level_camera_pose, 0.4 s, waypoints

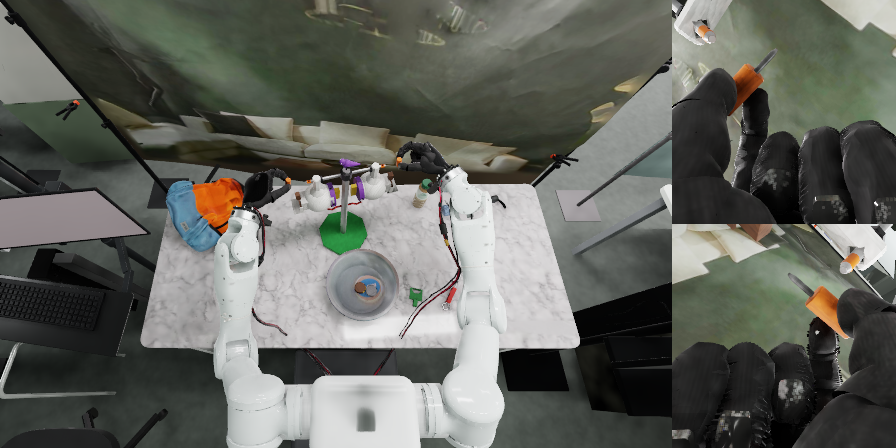R 193 843 617, -98 14 -13, 13 -3 -99, 11, tips -15 -155 177, -14 -165 171, -14 -128 91, -2 -131 77, 6 -133 70. L -140 846 542, 94 16 31, -31 -1 95, 11, tips -25 154 192, -10 160 186, -29 126 96, -17 127 82, -2 122 75. Camera 1313, 0 90 43, 100 0 0
R548711404402514487513497401011t500500500i500500500m500500500r500500500l500500500 L465712385594516531469499595011t500500500i500500500m500500500r500500500l500500500

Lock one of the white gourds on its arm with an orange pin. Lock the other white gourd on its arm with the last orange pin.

R539701404401499484516500401000 L477702387594500533467500594000
